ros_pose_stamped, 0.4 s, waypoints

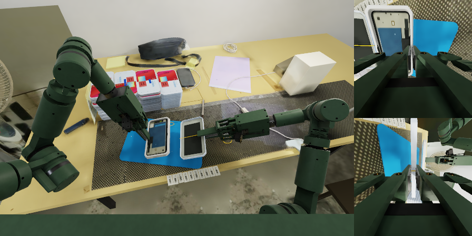R 455 -92 83, 4 92 -39, 2 39 92, 9. L 458 114 72, 0 -29 -96, -2 96 -29, 3. Base. Head 0 50. Camera 114 1 588, 64 0 -77, 0 -100 0
right_pose: {position: {x: 0.4548, y: -0.0922, z: 0.0829}, orientation: {x: 0.018, y: 0.834, z: 0.551, w: 0.012}}
right_gripper: {position: 0.0086}
left_pose: {position: {x: 0.4576, y: 0.1136, z: 0.0719}, orientation: {x: 0.008, y: -0.989, z: 0.148, w: 0.001}}
left_gripper: {position: 0.0029}
base: {forward: 0.0000, left: 0.0000, turn_left: 0.000}
head: {pan: 0.000, tilt: 0.873}

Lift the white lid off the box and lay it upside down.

right_pose: {position: {x: 0.4549, y: -0.0882, z: 0.0596}, orientation: {x: 0.022, y: 0.833, z: 0.553, w: 0.009}}
right_gripper: {position: 0.0012}
left_pose: {position: {x: 0.4580, y: 0.1135, z: 0.0718}, orientation: {x: 0.008, y: -0.989, z: 0.148, w: 0.001}}
left_gripper: {position: 0.0000}
base: {forward: 0.0000, left: -0.0001, turn_left: 0.000}
head: {pan: 0.000, tilt: 0.868}
